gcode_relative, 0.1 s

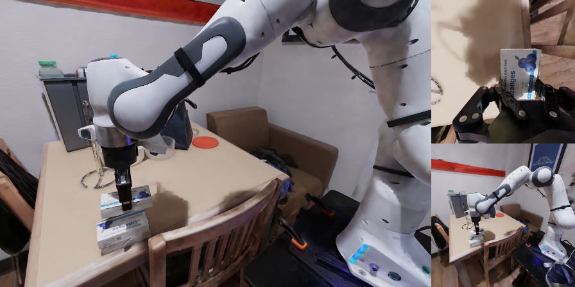R 466 471 117, -1 2 -100, -97 25 2, 61. Camera 15 572 481, 67 -61 -42, -65 -76 6

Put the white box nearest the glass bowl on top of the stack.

G91 G1 X-3.6 Y4.6 Z-3.7 A-0.1 B0.0 C0.7 S61.8
